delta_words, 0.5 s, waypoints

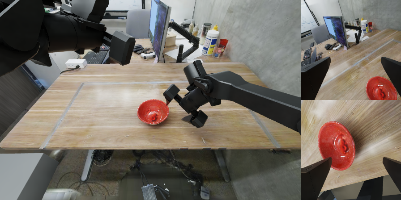R 103 418 330, -34 89 31, 71 46 -53, 86. L -96 122 361, 39 32 86, 85 25 -47, 86. Camera 544, -1 72 69, 100 1 0

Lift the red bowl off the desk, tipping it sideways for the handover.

R left 14 down 12 near 2 tipnear 4 cw 2 tipleft 1 L right 0 tipaway 0
